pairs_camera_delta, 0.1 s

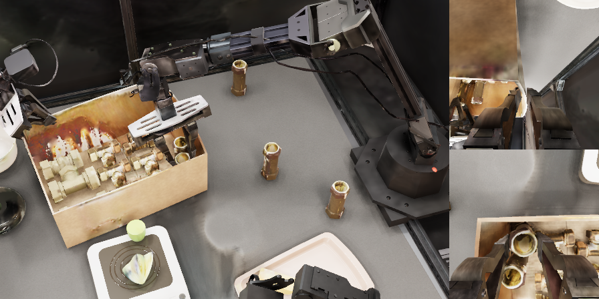R -80 20 1188, 20 76 62, -89 40 -21, 29. L -342 -62 1213, 60 21 77, -47 -69 55, 6. Camera 1022, 0 -63 -77

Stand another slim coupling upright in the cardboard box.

R: position x=+3 y=+0 z=+5 rotation rx=+0.0 ry=+0.3 rz=-0.5 grip=-28 | L: position x=-3 y=+5 z=+3 rotation rx=-0.6 ry=-0.4 rz=+1.2 grip=-6
